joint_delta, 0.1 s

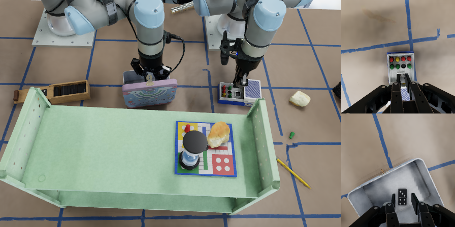R joints 123 -77 118 -132 -91 -130, 340 9 69, -1 0 -100, 28 96 0, 36. L joints -78 -80 -138 -51 91 109, 356 313 87, 0 0 -100, -99 13 0, 15. Camera 889 38 807, -49 5 -87, 1 100 5

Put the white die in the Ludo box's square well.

R502502499497500501501 L531480482539500500485
